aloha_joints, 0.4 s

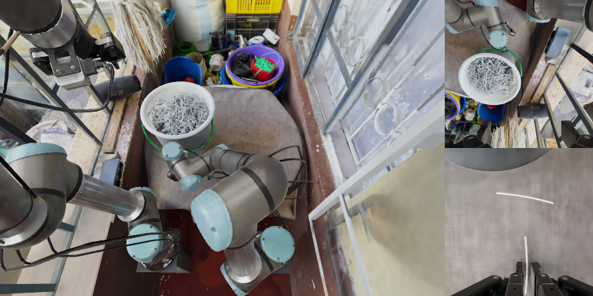R joints 125 -75 124 -140 -90 -137, 304 150 13, 0 0 -100, -14 -99 -1, 13. L joints 19 -107 32 -16 -61 -90, 276 237 718, 47 16 -87, -34 94 0, 87. Camera -135 -47 1064, 52 1 -86, 1 -100 -1
[0.338, -1.864, 0.567, -0.278, -1.057, -1.574, 1.00, 2.188, -1.312, 2.171, -2.439, -1.568, -2.385, 0.15]

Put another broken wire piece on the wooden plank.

[0.338, -1.864, 0.567, -0.278, -1.057, -1.574, 1.00, 2.190, -1.308, 2.161, -2.421, -1.571, -2.383, 0.00]
